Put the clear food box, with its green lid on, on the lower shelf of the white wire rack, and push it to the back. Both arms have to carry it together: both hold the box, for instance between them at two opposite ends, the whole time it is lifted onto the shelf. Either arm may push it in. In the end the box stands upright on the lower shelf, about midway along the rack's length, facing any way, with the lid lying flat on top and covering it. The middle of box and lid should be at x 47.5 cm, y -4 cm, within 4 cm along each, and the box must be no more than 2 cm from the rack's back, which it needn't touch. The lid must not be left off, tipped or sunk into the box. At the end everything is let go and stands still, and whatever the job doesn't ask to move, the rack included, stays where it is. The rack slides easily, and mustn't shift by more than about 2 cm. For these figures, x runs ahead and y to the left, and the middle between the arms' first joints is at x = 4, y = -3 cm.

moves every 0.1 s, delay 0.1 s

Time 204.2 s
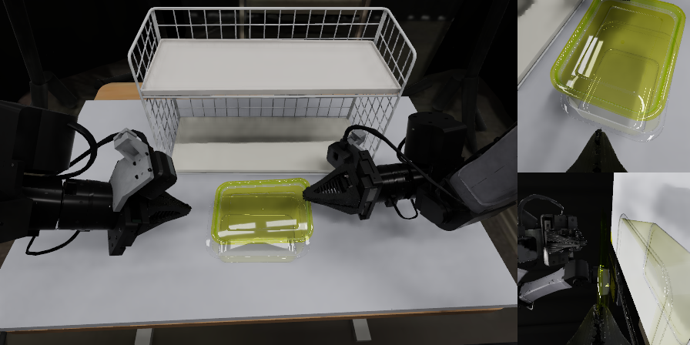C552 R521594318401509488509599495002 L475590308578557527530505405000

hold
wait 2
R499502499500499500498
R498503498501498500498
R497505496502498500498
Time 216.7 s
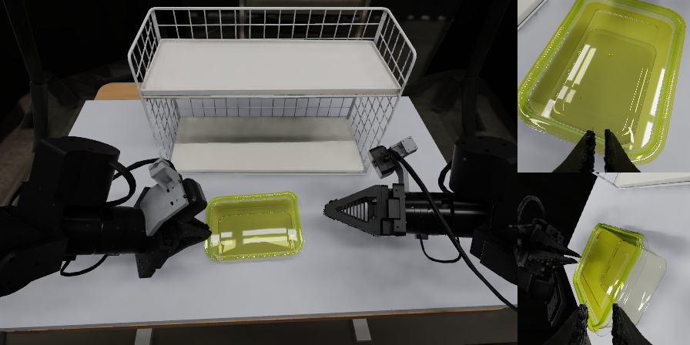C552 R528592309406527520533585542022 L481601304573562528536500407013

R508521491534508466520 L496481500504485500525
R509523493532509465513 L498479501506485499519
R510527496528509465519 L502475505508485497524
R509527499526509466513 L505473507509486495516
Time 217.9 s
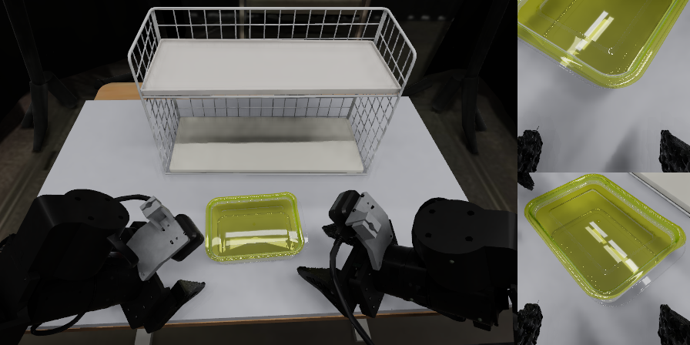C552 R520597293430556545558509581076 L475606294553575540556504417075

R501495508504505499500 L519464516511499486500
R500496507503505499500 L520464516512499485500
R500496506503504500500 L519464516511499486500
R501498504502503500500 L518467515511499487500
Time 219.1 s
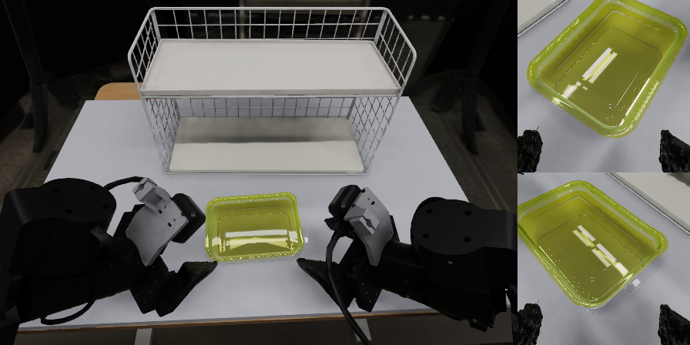C552 R520596296433554550562505578076 L479597298561563547558505419075

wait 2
R501502499
R501502499
R501502499
R501502499
R501502499
R501502499
R495501501502492502500 L501501504501493498500
R489500503504485505500 L503502508502486496500
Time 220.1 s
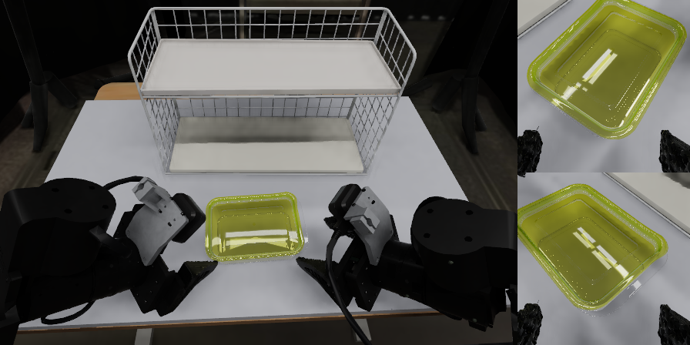C552 R520595296432554550562505578076 L479596298561563548559505419075

R488510508504489505500 L508511508503490495500
R487516509504493506500 L509522508504495496500
R483521507503496504500 L507535508501498499500
R481517510504498505500 L509535508
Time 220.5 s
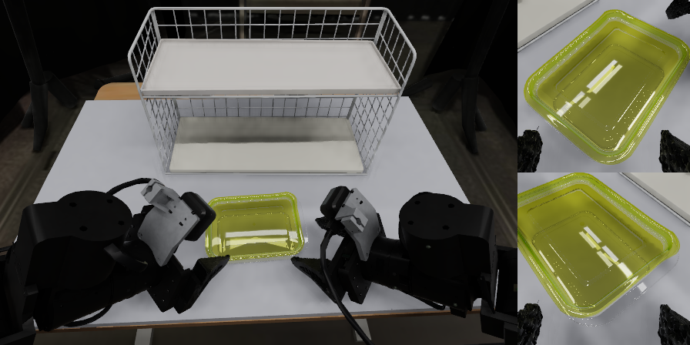C552 R518603298430555545558506582076 L483599299560560553563505423075

R479504513505499506500 L512522511501499498500
R480498513504500505500 L511514512501499498500
R480492512504501504500 L510505512502498497500
R480493512502501503500 L510502511501497498500
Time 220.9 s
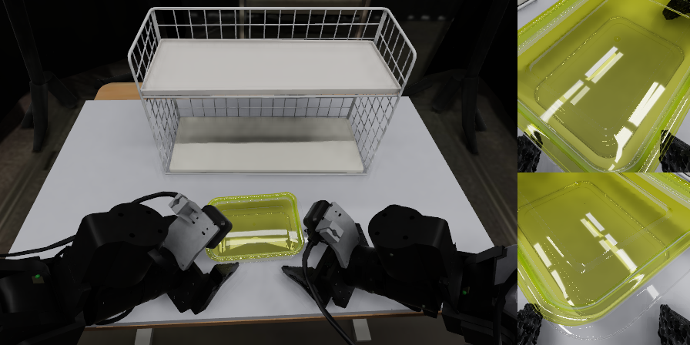C552 R516612299431557544557506582076 L485608301558563551563505423075

R483495508 L513498508501498498500
R484497504501500501500 L514498506501499498500
R487495502502499502500 L512499502502503498500
R487494501502496503500 L513499500502506497500
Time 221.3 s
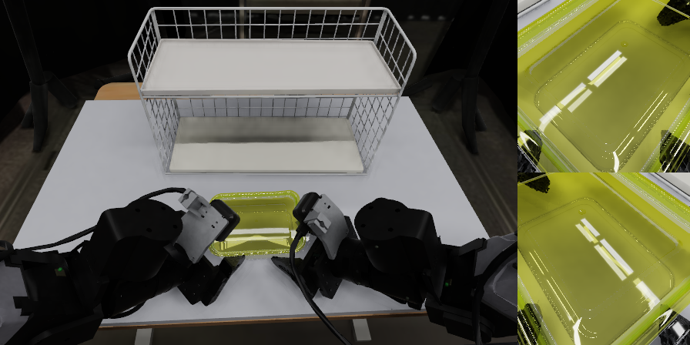C552 R512611303431555547559505581076 L487609304555563554566506425076

R489492502502496504500 L516494502504508494500
R490492503502496504500 L518492505505509493500
R491492505502496505500 L520491508506510491500
R491491506503496505500 L522490508507511490500
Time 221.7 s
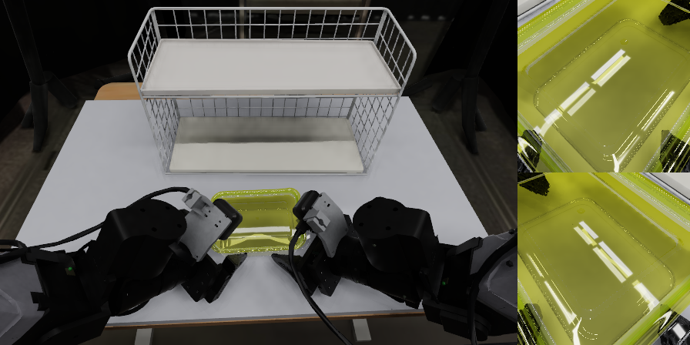C552 R513611304432555549560504580076 L488610306556562555566507425076

R492491507503495505500 L523489509508511489500
R493491507503495505500 L523488508508511489500
R493490507503495505500 L523486509508511489500
R494490507503495506500 L522485509508511489500
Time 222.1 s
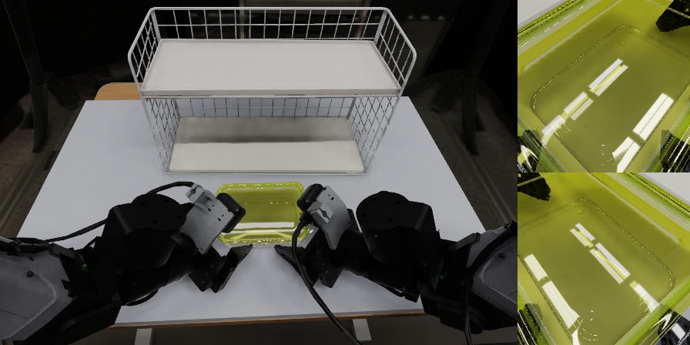C552 R514611307433554551563505578076 L490611309559557557565507424076

R494490508504495505500 L520486509508511489500
R494490507504495505500 L518488508507510490500
R493490504504494505500 L516491503506510492500
R493491501504494504500 L514492500505509493500
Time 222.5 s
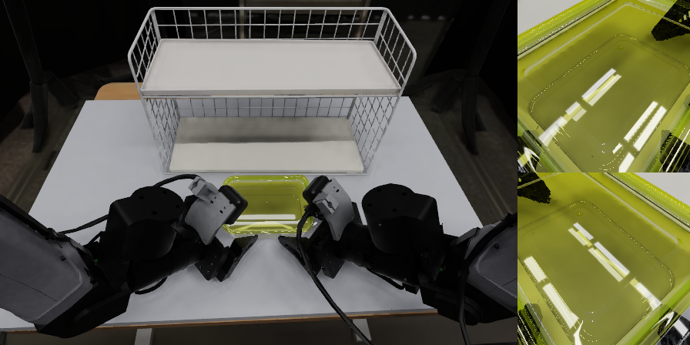C552 R516611311434553553565505576076 L492610313564551557563507423076

R497492498503493504500 L507493497504509494500
R502494495503492504500 L501494495504509495500
R507498492502493502500 L495497491502508496500
R510502490500494500500 L489503487500507498500
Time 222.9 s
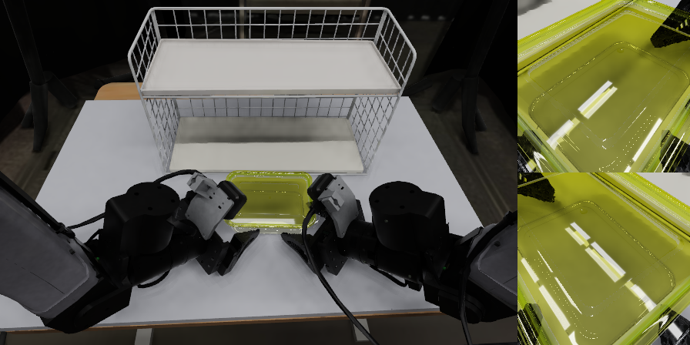C552 R518610312432550553564506577076 L493608316568545558562507422076

R512503491499496499500 L484512483497504502500
R513503493499499498500 L483515482495503504500
R507496496501499500500 L489508485497502502500
R501492499502499501500 L492502489499502501500
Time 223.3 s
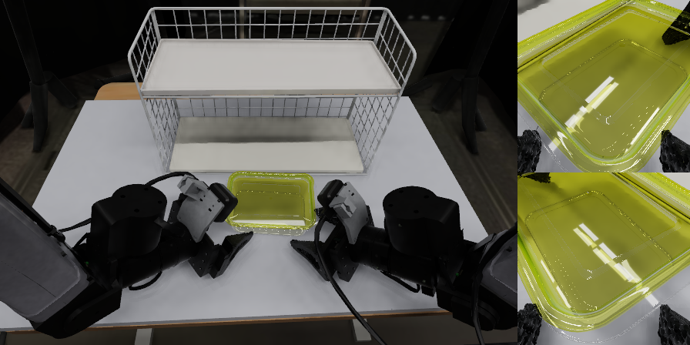C552 R521611310431551551562507578076 L490609314569545557561506421076

R500494500 L493503490
R501498499 L493506490498502502500
R502501498 L493510489497502502500
R502502498 L492512489496502503500
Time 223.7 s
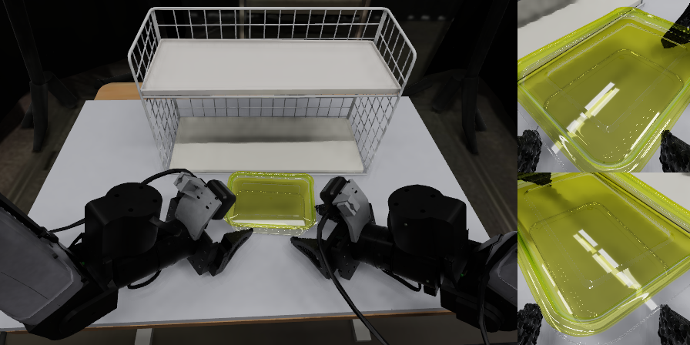C552 R521609310430549552562507578076 L491606315570543558561507421076

R502502498 L492512489496502503500
R502502498 L492512489496502503500
R502502498 L494510490497502503500
R502501498 L496506493498502502500
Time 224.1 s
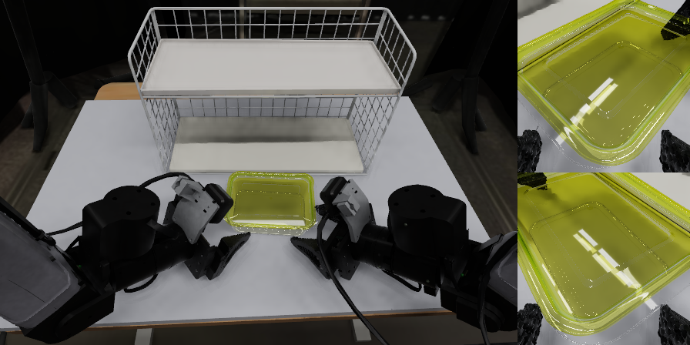C552 R521609310430549552562507578076 L489608313569545557561506421076

R502502498 L499503496
R501502499 L499502498
R501502499
hold
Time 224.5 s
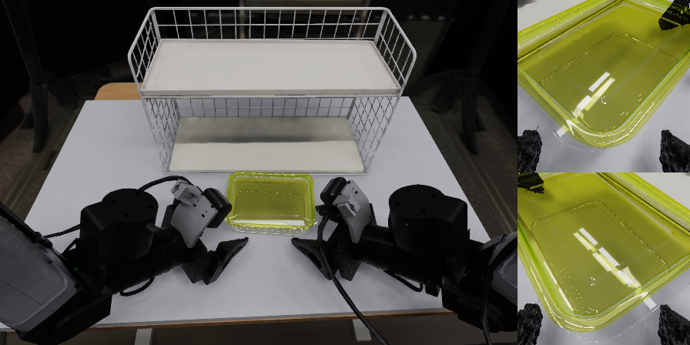C552 R521609309430550551562506578076 L489609312569546555560506420076

hold
hold
hold
R502501504499504499500 L501503501499508501500
R504503508499507499500 L502506503498515502500
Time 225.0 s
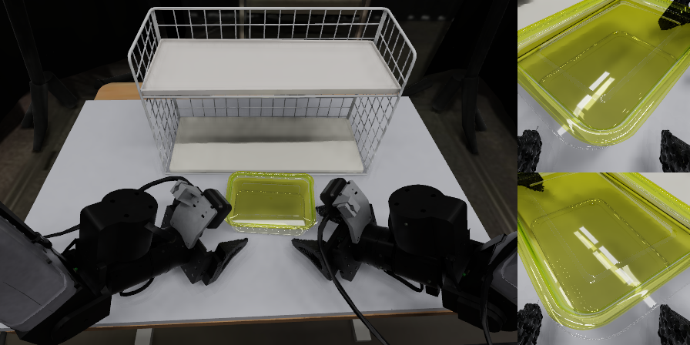C552 R521609309430550551562506579076 L489609312570546555559506420076

R499501511499507499505 L507504509498513501500
R493499514500506500505 L516500512499510500500
R488498515500506501500 L521498512500505499500
R485498516500505501500 L519501512499500499500
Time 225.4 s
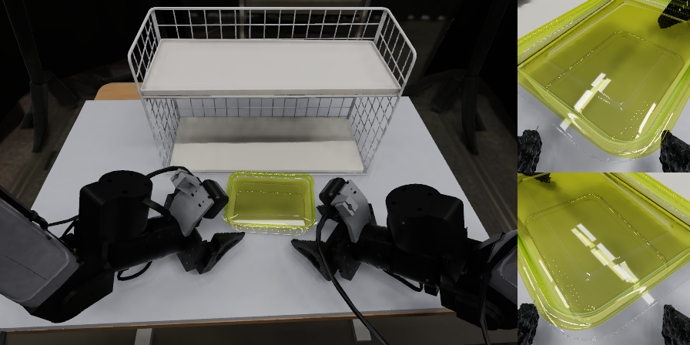C552 R521610310432552552563505577080 L489609316573547549553506415076

R485501511500505500500 L517503507
R485501507499503500500 L517504504498499501500
R489501503499502499500 L512502503498499501500
R494500502498502499500 L508501503498500501500
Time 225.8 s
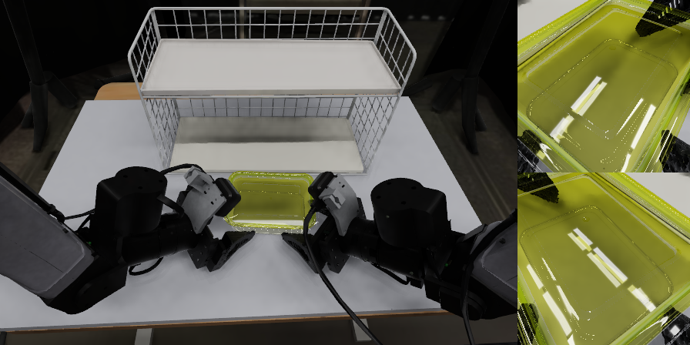C552 R518610313432551553564505577080 L493609316574548547550505414076

R494494501 L507494503
R494487502 L507488503
R491477505502501503500 L509478506502500498500
R489474506503501505500 L510474508504500496500
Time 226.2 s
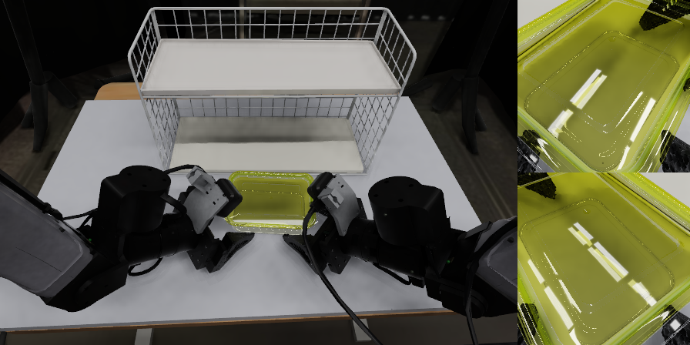C552 R518609312434554552564505577080 L492609316573550546551505414076

R490481506502502504500 L510481507503500497500
R490486506502502503500 L510486507502500497500
R490488506502502503500 L510488507502500497500
R490488505502501503500 L510487507502500497500
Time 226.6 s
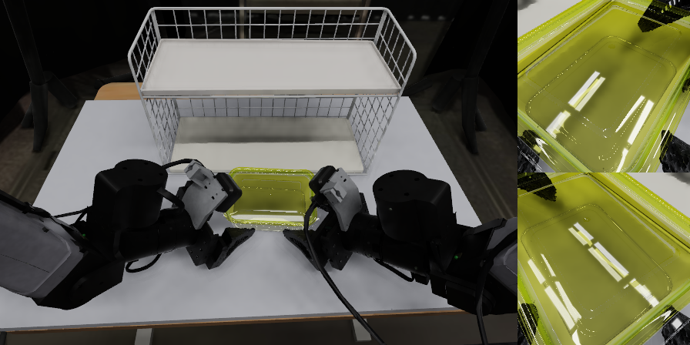C552 R518607312433553552564505577080 L492607316574550546551505414076

R490487505502501504500 L510487507503500497500
R489487505502501504500 L510487507503500497500
R490487505502501504500 L509487507503500497500
R490487503502500504500 L509489504502501497500
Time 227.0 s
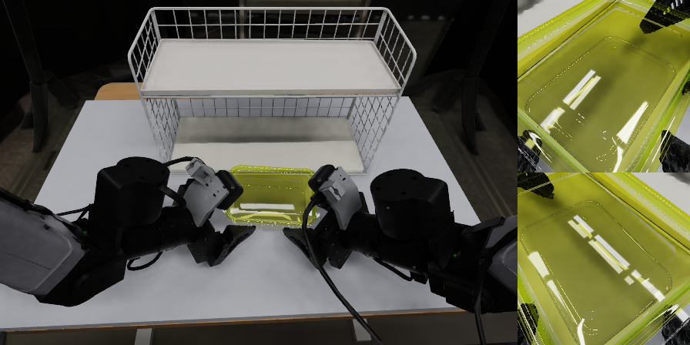C552 R518607313435554554566504575080 L493606317573550547552505415076

R491489501502498504500 L508491501502502497500
R491491499502497504500 L507493498501503497500
R491492498502496503500 L507495496501503498500
R491493498502496503500 L506495497501503498500
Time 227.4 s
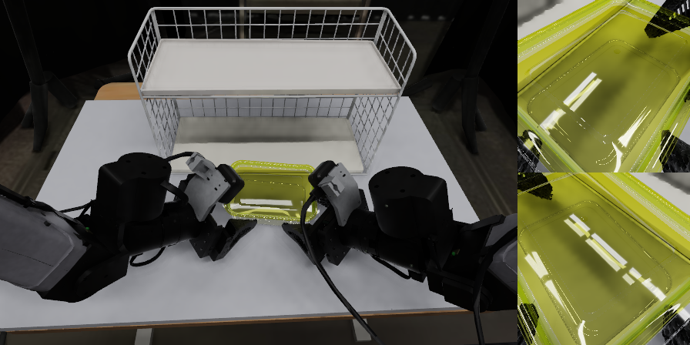C552 R518606314436553556568505573081 L493605318572549549554505416076

R491493499502497503500 L506495497501503498500
R492493498502497503500 L506495497501504498500
R492493499502497503500 L506495497501504498500
R492493499501496503500 L506495497501504498500
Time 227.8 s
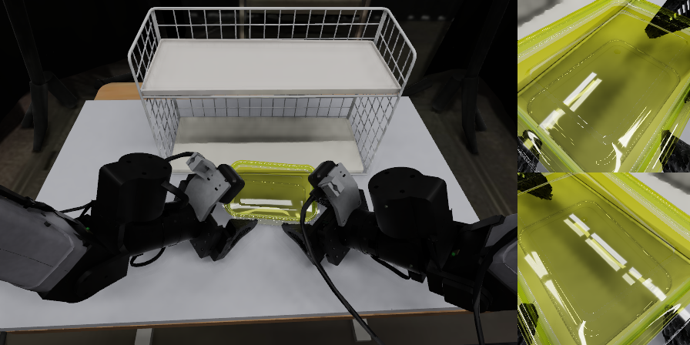C552 R518606314436553556568504573081 L493605318572549549554505416076

R492493499501496503500 L506495497501504498500
R492493499501496503500 L506495497501504498500
R492493498501496503500 L506495497501504498500
R492493499501496503500 L506495497501504498500
R492493499501496503500 L506495497501504498500
R492491497501495502500 L505494496500504499500
R492490496500493501500 L505492495499505499500
R490483502502492503500 L506489500500505499500
R487479507503491504500 L506489504500505499500
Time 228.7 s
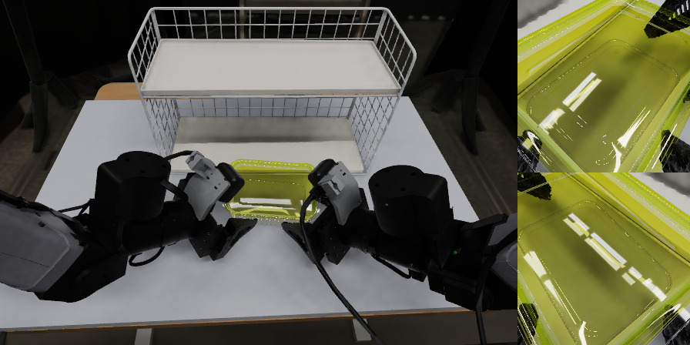C552 R518605314436553556568504573081 L493604318572549549554505416076

R486479515505490506500 L507486514502504497500
R484479519507488507500 L508484521505504495500
R485486522507486507500 L508488525505504494500
R486494523506486506500 L507497525504505495500
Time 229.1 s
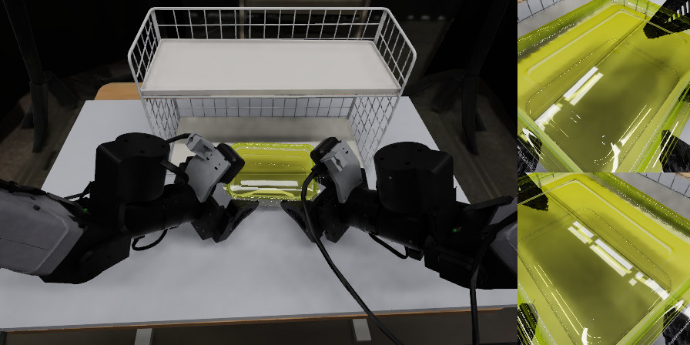C552 R517599322435548559569504572081 L493599325571546553557506418076

R487503521505485506500 L507506524503505496500
R488507520505485505500 L507509524503505496500
R489508519504486505500 L506510523503505497500
R490507518504487504500 L506510521503505497500
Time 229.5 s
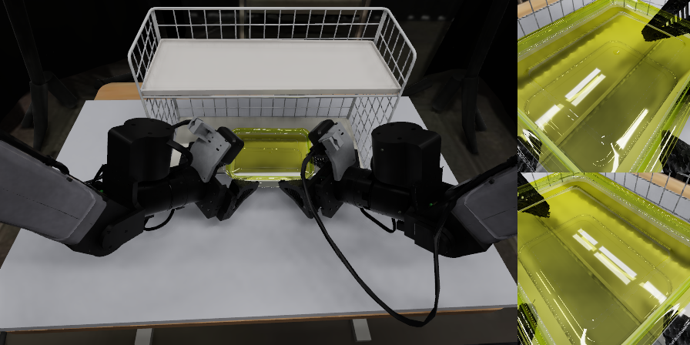C552 R517600332432544558566505575081 L493600333571544555559506420076

R492506515502490504500 L504508519502504498500
R494509513499492503500 L504508516500504499500
R495508504498492502500 L504507508500505499500
R495509496498492501500 L504509500499506500500
